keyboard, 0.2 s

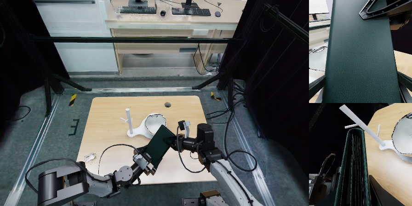R 78 674 319, -89 32 34, 46 71 53, 25. L 15 740 276, 68 6 73, 73 6 -69, 90. Camera 885, 2 78 62, 100 -3 0

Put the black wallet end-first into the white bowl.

R> x6 L> x13
